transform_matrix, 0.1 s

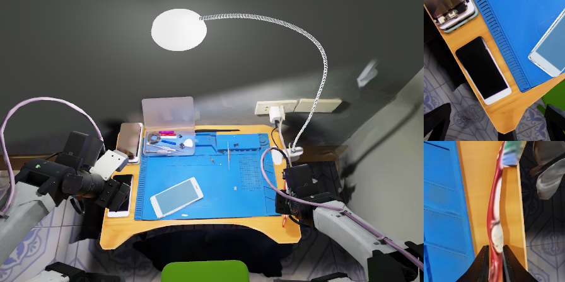R 258 -258 14, 34 -1 -94, -5 -100 -1, 12. L 238 241 140, 23 -11 -97, -42 -91 0, 89. Camera 19 -34 834, 47 2 -88, 3 -100 0
right matrix: 0.940 -0.046 0.339 0.258 -0.045 -0.999 -0.010 -0.258 0.339 -0.006 -0.941 0.014; gripper: 0.012
left matrix: 0.876 -0.422 0.234 0.238 -0.409 -0.906 -0.108 0.241 0.257 -0.001 -0.966 0.140; gripper: 0.089

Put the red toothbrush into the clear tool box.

right matrix: 0.942 -0.046 0.331 0.256 -0.044 -0.999 -0.013 -0.260 0.332 -0.002 -0.943 0.019; gripper: 0.007
left matrix: 0.875 -0.423 0.235 0.238 -0.409 -0.906 -0.106 0.241 0.258 -0.003 -0.966 0.140; gripper: 0.090
